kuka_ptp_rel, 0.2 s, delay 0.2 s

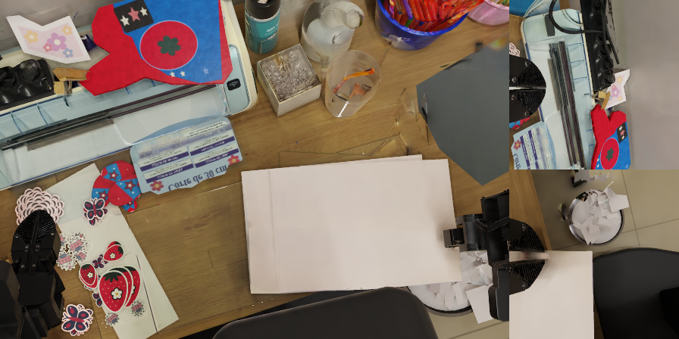R joints 40 -65 8 -118 75 -33 46, 124 -327 20, 2 5 -100, 25 97 6, 9. L joints 75 66 28 -146 59 7 30, 326 271 246, 80 -18 -58, -22 -98 0, 0. Camera 150 23 1172, 16 -5 -98, -31 -95 0

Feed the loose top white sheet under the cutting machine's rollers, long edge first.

R: GRIP(0.0)
L: PTP_REL {A1 0.38, A2 -0.82, A3 0.96, A4 0.26, A5 -0.15, A6 -0.09, A7 -1.04}
